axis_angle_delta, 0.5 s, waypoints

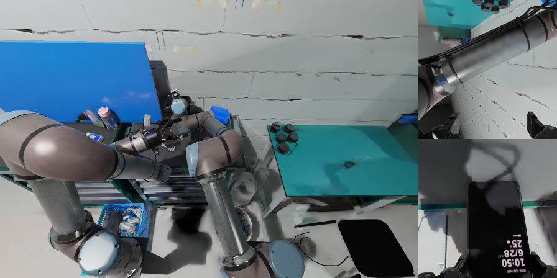R 899 145 108, 82 4 -57, -5 100 0, 78. L 454 71 355, 44 -89 12, 90 45 0, 87. Camera -53 -34 904, 62 0 -78, 3 -100 2

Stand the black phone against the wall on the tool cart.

right position: 0.2 0.0 0.0; rotation: -0.22 0.98 -0.01 1.6; gripper: 4.3
left position: 0.0 0.0 0.0; rotation: -0.27 0.90 -0.35 0.1; gripper: 8.8
